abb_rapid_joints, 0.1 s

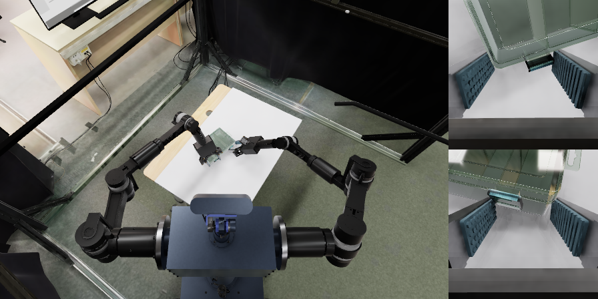R joints -23 62 -61 109 33 -45, 604 -62 28, 36 61 -71, 86 -51 0, 55. L joints 8 88 -42 85 -75 112, 505 47 43, 1 -23 -97, 48 -85 21, 60. Camera -182 -7 1366, 50 0 -87, 0 -100 0
T_ROB_R: MoveAbsJ [-22.8,62.3,-61.0,109.2,32.9,-45.0], vmax, fine, tool0;
T_ROB_R: g_MoveTo 55.4;
T_ROB_L: MoveAbsJ [7.7,88.3,-42.2,84.6,-75.1,112.1], vmax, fine, tool0;
T_ROB_L: g_MoveTo 59.8;

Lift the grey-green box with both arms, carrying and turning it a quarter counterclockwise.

T_ROB_R: MoveAbsJ [-21.6,61.3,-62.6,108.7,33.5,-44.0], vmax, fine, tool0;
T_ROB_R: g_MoveTo 48.9;
T_ROB_L: MoveAbsJ [6.5,87.5,-43.5,84.0,-75.8,111.8], vmax, fine, tool0;
T_ROB_L: g_MoveTo 54.8;
